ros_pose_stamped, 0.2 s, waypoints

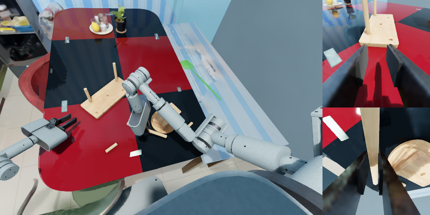R 433 -197 104, -17 -20 -96, 77 -64 0, 14. L 648 118 70, 50 -75 -44, -83 -55 -1, 30. Base. Head -29 60. Camera 168 -27 812, 41 -35 -84, -46 -88 14
right_pose: {position: {x: 0.4328, y: -0.1973, z: 0.1039}, orientation: {x: 0.896, y: 0.423, z: -0.123, w: 0.056}}
right_gripper: {position: 0.0137}
left_pose: {position: {x: 0.6479, y: 0.1179, z: 0.0698}, orientation: {x: 0.746, y: -0.404, z: 0.468, w: 0.247}}
left_gripper: {position: 0.0300}
base: {forward: 0.0000, left: 0.0000, turn_left: 0.000}
head: {pan: -0.504, tilt: 1.049}

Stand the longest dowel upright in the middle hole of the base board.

right_pose: {position: {x: 0.4565, y: -0.1899, z: 0.1370}, orientation: {x: 0.914, y: 0.399, z: -0.062, w: 0.026}}
right_gripper: {position: 0.0000}
left_pose: {position: {x: 0.6479, y: 0.1180, z: 0.0696}, orientation: {x: 0.747, y: -0.404, z: 0.468, w: 0.246}}
left_gripper: {position: 0.0307}
head: {pan: -0.502, tilt: 1.047}
